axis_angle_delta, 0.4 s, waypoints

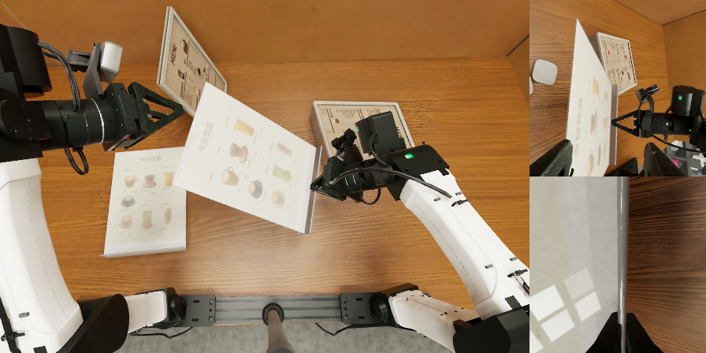R 263 -88 171, 9 60 -80, -18 -78 -60, 4. L 307 173 406, 44 -69 -57, -10 -67 74, 45. Camera 67 29 793, 34 0 -94, -1 -100 0

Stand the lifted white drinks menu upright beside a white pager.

right position: 0.5 1.2 2.5; rotation: 0.87 -0.39 0.29 5.7; gripper: 0.0
left position: 0.0 0.0 0.0; rotation: 0.88 -0.47 0.01 0.9; gripper: 4.5
